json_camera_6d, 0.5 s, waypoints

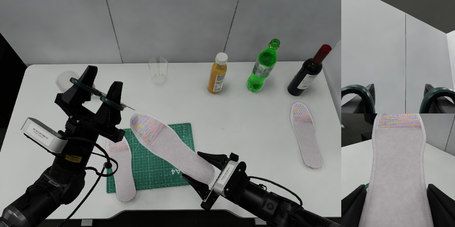R 59 129 629, -80 -36 47, 56 -73 39, 60. L -115 -55 439, 42 -87 -25, 83 48 -28, 49. Camera 855, -1 -46 -89
{"right": {"position": [0.059, 0.129, 0.629], "rotation": [-0.205, -0.576, -0.791, 0.560, -0.732, 0.388], "gripper": 0.060}, "left": {"position": [-0.115, -0.055, 0.439], "rotation": [-0.360, 0.088, -0.929, 0.831, 0.483, -0.277], "gripper": 0.049}}

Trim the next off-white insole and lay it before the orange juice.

{"right": {"position": [0.059, 0.128, 0.629], "rotation": [-0.206, -0.575, -0.792, 0.560, -0.733, 0.386], "gripper": 0.019}, "left": {"position": [-0.115, -0.055, 0.439], "rotation": [-0.360, 0.089, -0.929, 0.831, 0.482, -0.276], "gripper": 0.005}}
